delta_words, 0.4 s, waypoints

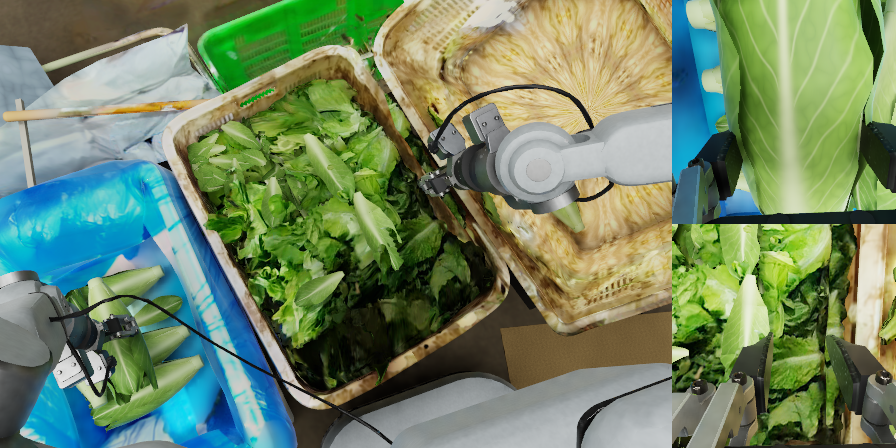R 164 843 352, -22 93 30, 84 3 53, 39. L -397 971 84, 0 100 2, -89 1 -46, 65. Camera 1378, 0 95 30, 100 0 0

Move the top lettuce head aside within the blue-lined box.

R away 1 tipaway 0 open 1 L left 1 near 3 ccw 3 tipleft 1 close 7
